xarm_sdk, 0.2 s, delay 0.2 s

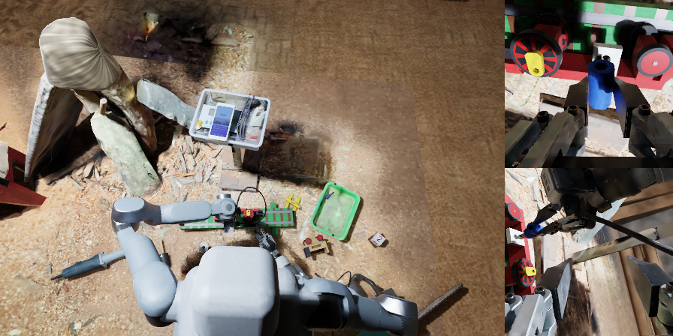R 281 -40 298, 81 55 -19, 34 -17 93, 50. L 383 73 164, 19 -5 -98, -15 99 -8, 20. Camera 25 -30 1568, 40 1 -92, 3 -100 0
right.set_servo_cartesian([281.3, -40.2, 298.0, 101.8, -19.1, 120.2])
right.set_gripper_position(416)
left.set_servo_cartesian([382.8, 73.2, 163.7, -175.2, 10.6, -170.7])
left.set_gripper_position(166)

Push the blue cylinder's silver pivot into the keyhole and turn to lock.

right.set_servo_cartesian([281.4, -39.9, 298.3, 101.8, -19.2, 120.2])
right.set_gripper_position(422)
left.set_servo_cartesian([385.8, 80.4, 155.3, -179.1, 13.6, -177.6])
left.set_gripper_position(0)
